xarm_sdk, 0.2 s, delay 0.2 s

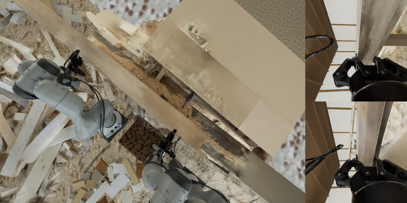R 240 -53 31, 100 6 -3, -3 0 -100, 53. L 248 969 26, 94 34 -4, -3 -3 -100, 53. Camera 196 127 1094, 11 9 -99, 63 -78 0
right.set_servo_cartesian([240.0, -53.1, 30.7, -91.7, 0.0, -86.8])
right.set_gripper_position(518)
left.set_servo_cartesian([247.8, 969.4, 26.0, -92.3, -0.9, -70.3])
left.set_gripper_position(517)

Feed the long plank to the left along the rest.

right.set_servo_cartesian([241.9, -39.5, 35.5, -90.5, 0.1, -86.1])
right.set_gripper_position(125)
left.set_servo_cartesian([246.6, 980.5, 39.7, -90.1, -0.3, -69.9])
left.set_gripper_position(118)
